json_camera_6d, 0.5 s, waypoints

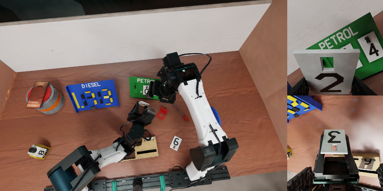R 49 10 686, -44 34 83, 89 28 36, 71. L -12 50 767, 14 -84 53, 86 37 35, 43. Camera 878, -2 -45 -89
{"right": {"position": [0.049, 0.010, 0.686], "rotation": [0.111, -0.896, 0.429, 0.889, 0.282, 0.361], "gripper": 0.071}, "left": {"position": [-0.012, 0.050, 0.767], "rotation": [0.494, -0.404, -0.770, 0.857, 0.373, 0.355], "gripper": 0.043}}

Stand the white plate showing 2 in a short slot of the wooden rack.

{"right": {"position": [0.027, 0.020, 0.703], "rotation": [0.150, -0.854, 0.498, 0.865, 0.357, 0.353], "gripper": 0.071}, "left": {"position": [-0.014, 0.051, 0.767], "rotation": [0.492, -0.406, -0.770, 0.859, 0.367, 0.356], "gripper": 0.033}}
